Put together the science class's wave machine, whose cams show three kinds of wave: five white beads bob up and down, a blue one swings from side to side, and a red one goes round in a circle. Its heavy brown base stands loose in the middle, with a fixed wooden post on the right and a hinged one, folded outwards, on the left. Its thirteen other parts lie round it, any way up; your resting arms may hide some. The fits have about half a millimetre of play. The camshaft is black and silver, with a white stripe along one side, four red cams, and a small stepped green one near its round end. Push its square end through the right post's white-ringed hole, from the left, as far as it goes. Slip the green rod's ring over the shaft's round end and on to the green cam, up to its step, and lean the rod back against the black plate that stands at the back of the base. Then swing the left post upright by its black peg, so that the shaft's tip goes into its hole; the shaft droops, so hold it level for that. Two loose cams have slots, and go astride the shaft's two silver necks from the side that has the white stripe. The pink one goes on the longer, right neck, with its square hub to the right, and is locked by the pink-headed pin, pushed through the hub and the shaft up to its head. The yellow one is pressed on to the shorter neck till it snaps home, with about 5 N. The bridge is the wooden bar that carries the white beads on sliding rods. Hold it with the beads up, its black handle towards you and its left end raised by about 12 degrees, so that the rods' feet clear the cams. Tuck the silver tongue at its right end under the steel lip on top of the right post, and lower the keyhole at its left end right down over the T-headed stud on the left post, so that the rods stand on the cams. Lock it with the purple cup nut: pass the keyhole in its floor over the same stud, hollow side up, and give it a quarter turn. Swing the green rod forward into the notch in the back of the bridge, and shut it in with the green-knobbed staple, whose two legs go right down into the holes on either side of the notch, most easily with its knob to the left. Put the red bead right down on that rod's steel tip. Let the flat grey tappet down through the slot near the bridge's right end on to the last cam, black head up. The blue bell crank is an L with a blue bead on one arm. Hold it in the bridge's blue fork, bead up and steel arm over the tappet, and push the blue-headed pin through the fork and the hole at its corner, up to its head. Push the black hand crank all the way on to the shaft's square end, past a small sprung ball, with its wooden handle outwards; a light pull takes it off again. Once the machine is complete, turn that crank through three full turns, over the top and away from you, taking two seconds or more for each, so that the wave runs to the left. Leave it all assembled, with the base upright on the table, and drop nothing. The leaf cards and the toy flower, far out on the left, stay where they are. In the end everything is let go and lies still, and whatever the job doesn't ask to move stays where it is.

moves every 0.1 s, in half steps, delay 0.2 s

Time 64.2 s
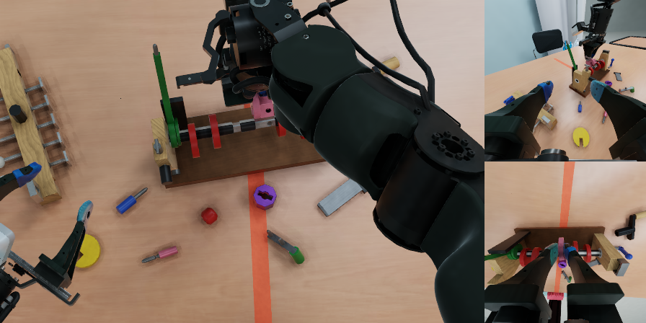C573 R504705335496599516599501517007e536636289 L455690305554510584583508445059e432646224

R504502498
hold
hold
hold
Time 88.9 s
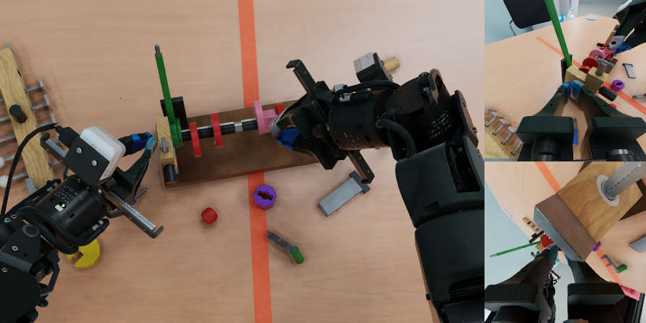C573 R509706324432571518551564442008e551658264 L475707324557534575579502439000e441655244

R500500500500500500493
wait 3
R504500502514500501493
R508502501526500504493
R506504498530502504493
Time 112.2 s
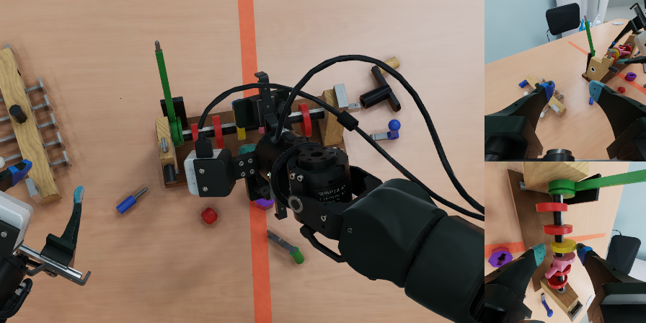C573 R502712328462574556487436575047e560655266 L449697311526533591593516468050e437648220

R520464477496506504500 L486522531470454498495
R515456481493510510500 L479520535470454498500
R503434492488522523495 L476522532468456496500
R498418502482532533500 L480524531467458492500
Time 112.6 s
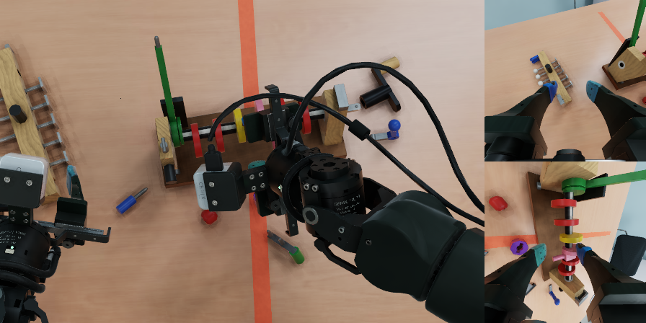C573 R506709320462578550489442581046e564655263 L444704315494556583599514497044e443653223

R496418504479536539495 L480524531465460485495
R500424504479536537500 L478528528465460481495
R502432502477536534500e507500490 L476526528466462477500
R502436502475536536500e505500492 L480528525464464471500
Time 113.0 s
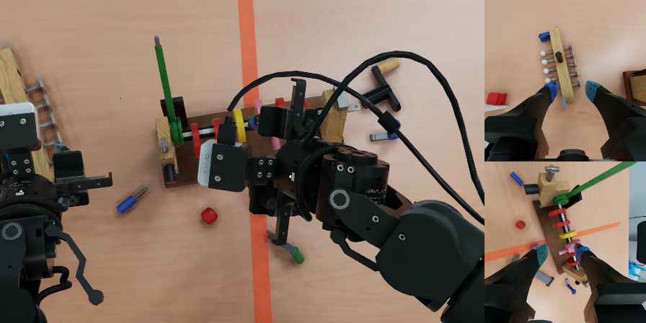C573 R505697316455578544520461590039e566656258 L440710320479576562597509523039e448658235

R504438504477538534495 L485514517479478482500
R506442504477540534495 L489500509496490496500
R502444498475538536500 L498502498
R504446498473538534500 L500504496
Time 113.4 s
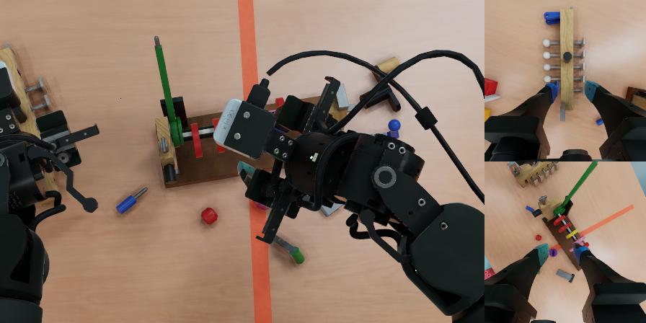C573 R504688312446575538547490588035e566657255 L437713323480586547593502536039e449659246

R504450500473538534500 L498502496
R502450500473540534500 L498502494
R504454498473540534500 L498502496
R502456496473538536500
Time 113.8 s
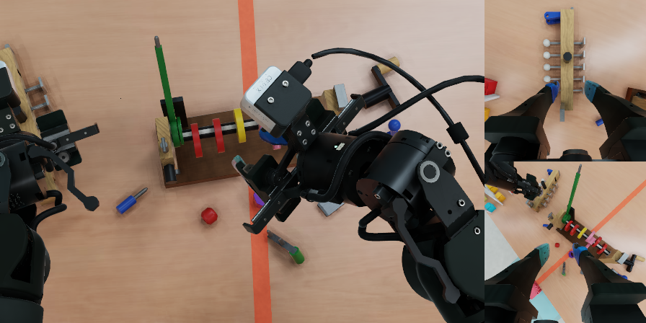C573 R503680308438569536566522572035e564659249 L437713323480586546593502537039e449659246

R506462494471538534495
R506462494471538534495
R504466494471538534495
R504472494471538534500
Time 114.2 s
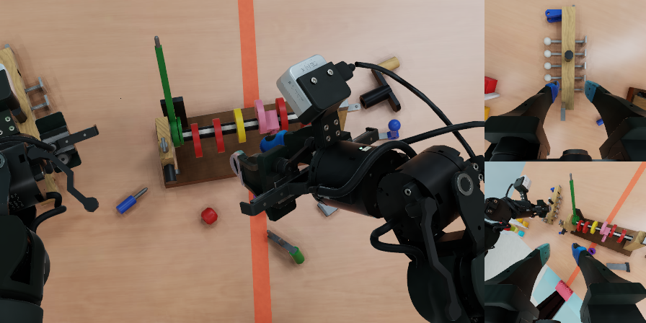C573 R502673305430561537571553547030e560660242 L437714322480586546593502537039e449659245

R505478492469538534500e484500465
R507478492469538534500e489498463
R508486499483524519500
R508490507496510506500
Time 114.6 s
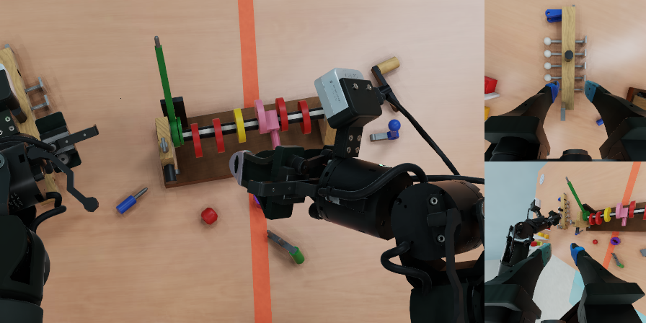C573 R501669301426553541563577515028e556660236 L437714322480586546593502538039e449659245

R507492513
R507492513
R505492512
R505492512
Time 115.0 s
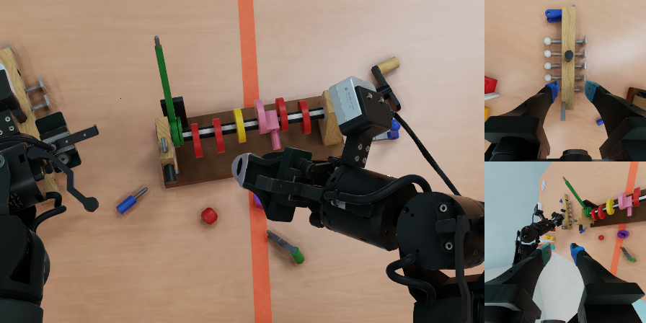C573 R501668301425552542561579511028e556660233 L437714322480586546593502538039e449659245

R503492508
R504494506
R502496504
hold
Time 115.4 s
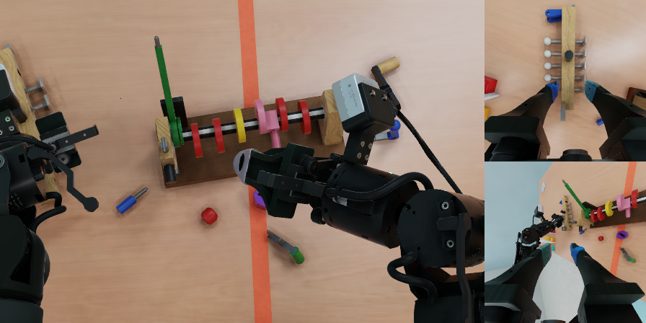C573 R502668302426551543561579511028e555660234 L437714322480586546593502538039e449659245

hold
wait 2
L500514506
L497526508
L501530508498504500500
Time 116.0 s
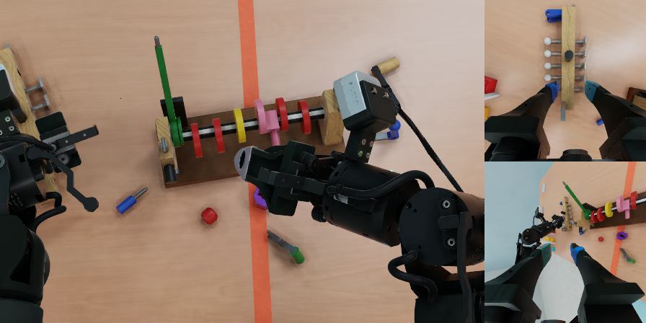C573 R502667302426551543561579511028e555660234 L437714323479586546592502538039e450659246

L503522510
L503516510
L503514510
L503514510
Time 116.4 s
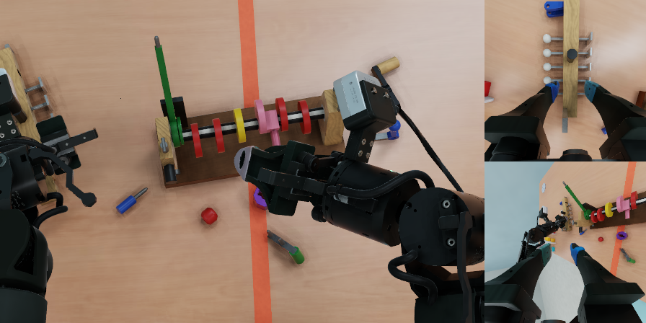C573 R502667302426551543561579511028e555660234 L436719323479587545593503538039e451659248

L505514508
L506514506
L506510506
L506504506
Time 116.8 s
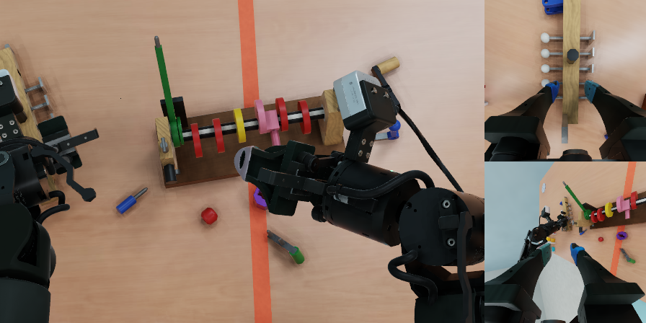C573 R502667302426551544561579511028e555660234 L436722324479587545593503538039e451659250

L506500506
L506498506
L506498506
L504498504
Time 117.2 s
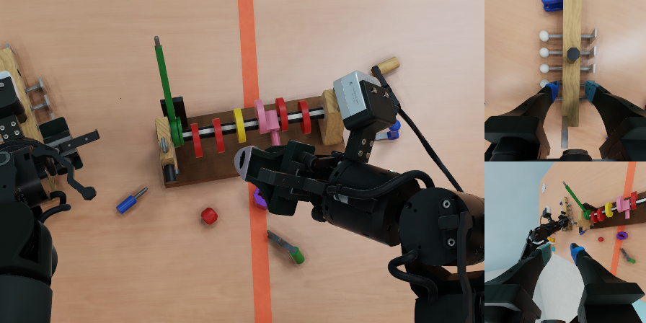C573 R502667302426551544561579511028e555660234 L436723324479587545593503537039e452659251

hold
hold
hold
L502500502502500500461
L502500500502500500461
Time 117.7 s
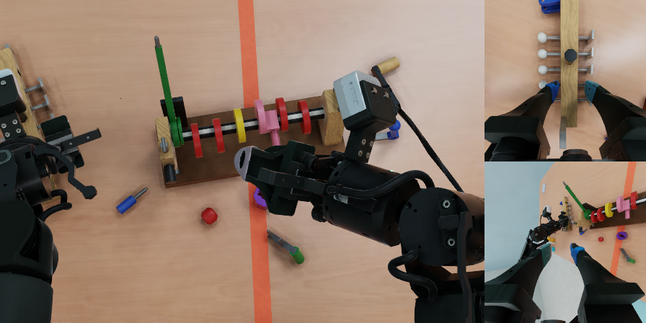C573 R502667302426551544561579511028e555660234 L436723325480587546593502537039e452658251

L502500500500500498475
L500500498500500500475
L500502498500500500475
hold
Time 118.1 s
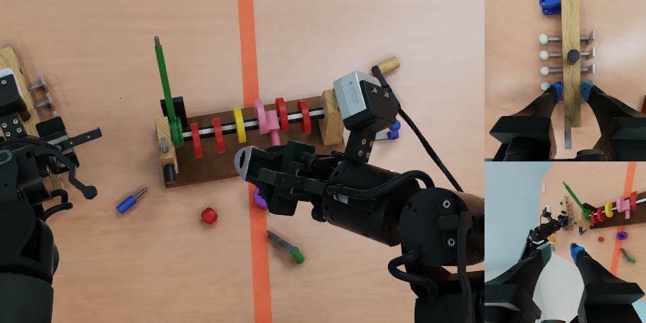C573 R502667302426551544561579511028e555660234 L436723325480586546593502537026e451658250

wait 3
L494472496500498500490
L489446491498496500490
L482422497505504512490
L478412502512514523490
L486414497516526533490
L487420489517534539490
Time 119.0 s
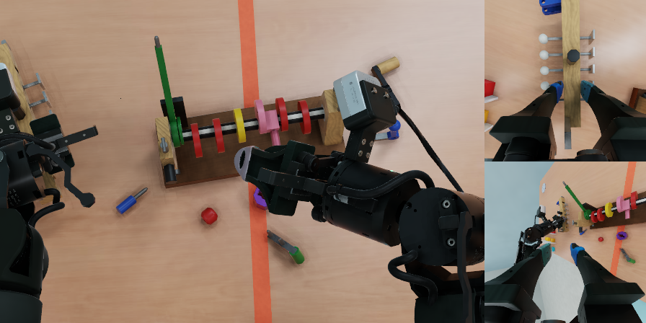C573 R502667302426551544561579511028e555660234 L436711323478585548594506533026e447658245

L491426487517536541490
L499428490519538543490
L515436491519538543490
L523442490519538543490
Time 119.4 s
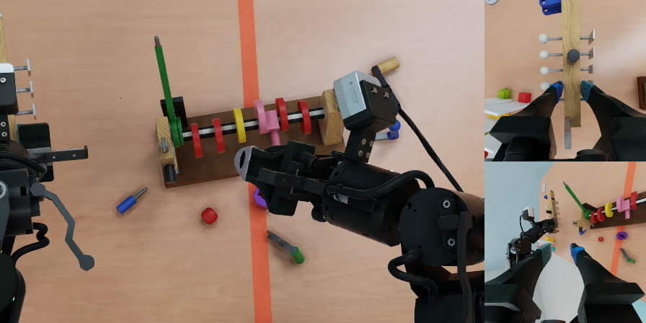C573 R502667302426551544561579511028e555660234 L434697321470572562595529512026e440654236

L531448490519538541490
L531450490519536541490
L537452491519536541490
L541456491519536539490
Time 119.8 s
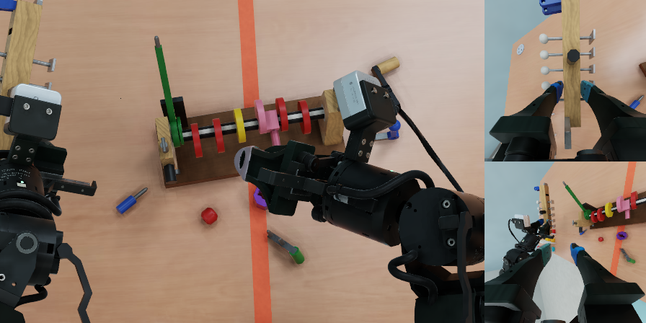C573 R502667302426551544561579511028e555660234 L439687319470555578583556492026e435649230

L547458491519538539490
L547460489519536541490
L553462490519536539490
L557464490519538539490
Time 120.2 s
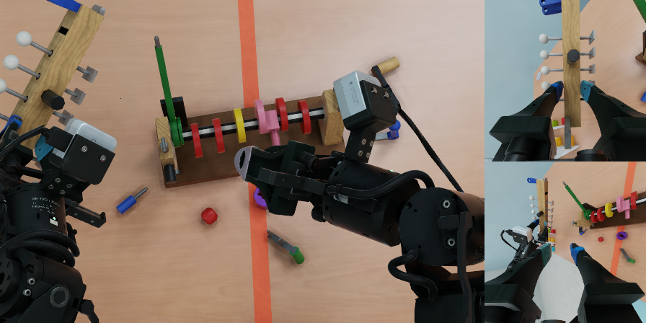C573 R502667302426551544561579511028e555660234 L448679317478538590559578481026e431645227

L565468491519538539490
L571474491517538539490
L581482490517536539490
L589484494519536539490
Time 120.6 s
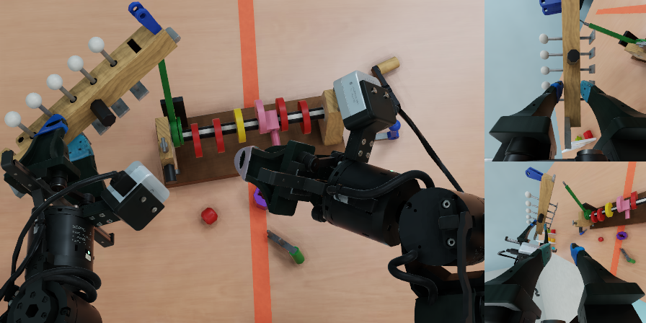C573 R502667302426551544561579511028e555660234 L461674315495524597528593478026e430645227

L597490495519536537490
L601494495519536537490
L560494498513522521490
L520492501506508504490
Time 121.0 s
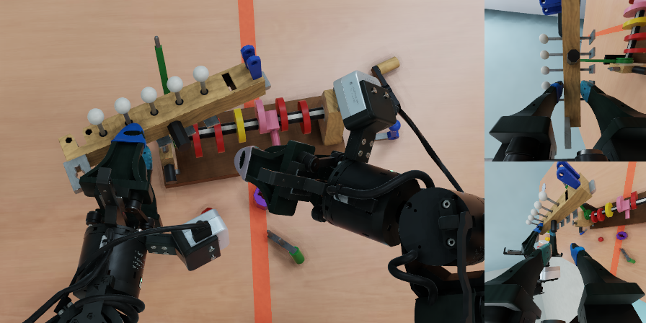C573 R502667302426551544561579511028e555660234 L481673313515514598495599486026e433647228

L496488506506500500490
L498488506506500500490
L498488506
L498488506506500500490
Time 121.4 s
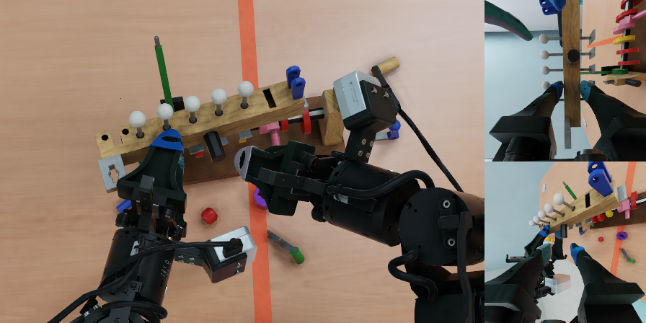C573 R502667302426551544561579511028e555660234 L484673312519514597494599487026e434649229

L498490504
L498494504
L498496502
hold
hold
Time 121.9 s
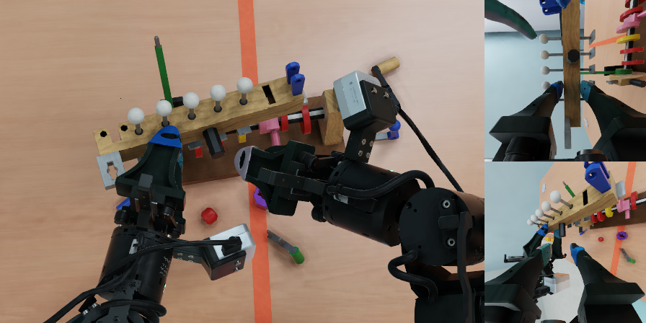C573 R502667302426551544561579511028e555660234 L484672313519512597493599489026e434649229

hold
R492504503
R487508507502500500500
R485508509
R485508507502498498500e513500515
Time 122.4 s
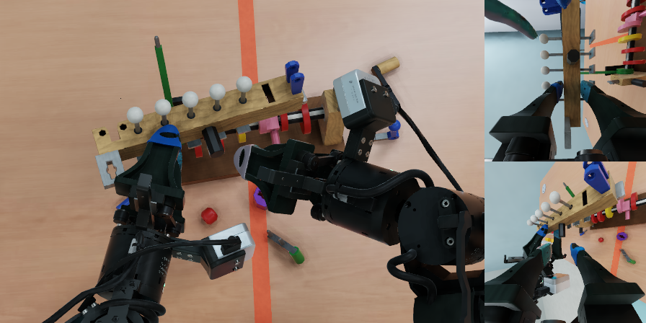C573 R501668303426551545561579510028e555660235 L484672313519512597493599489026e434649229

R485506509e517500517
R489510507
R489510507502498498500
R494508504
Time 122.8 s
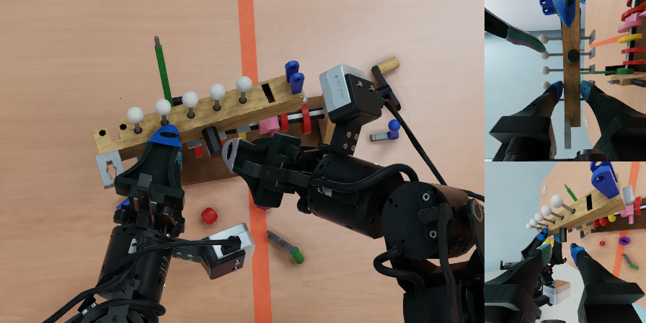C573 R498669305426551545561578512028e556661237 L484672313519512597493599489026e434649229

R496504502
hold
hold
hold
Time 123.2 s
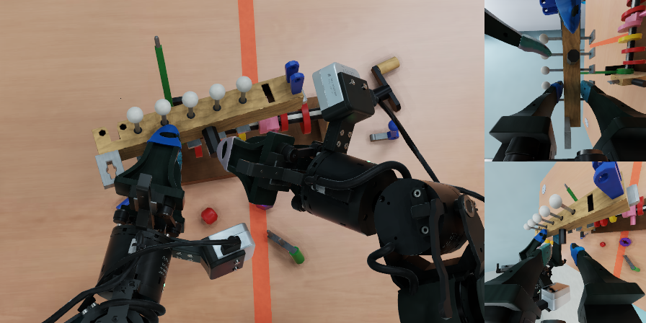C573 R498670305426551545561578513028e555661238 L484672313519512597493599489026e434649229

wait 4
R489506507
R481510515
R483510513
R487508511500498498500e509500519
R489508509e513498519
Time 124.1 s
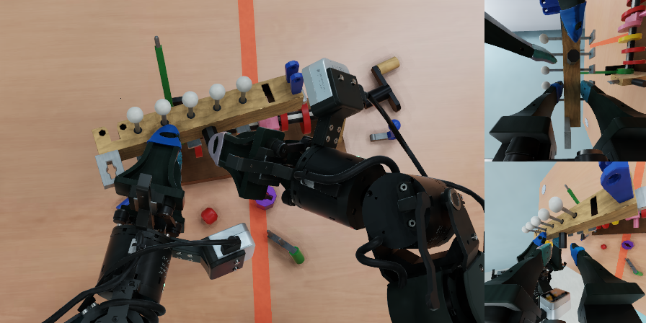C573 R495671307426551545561578513028e555661240 L484672313519512597493599489026e434649229

R491510507
R494510506
R492508505
R490506505
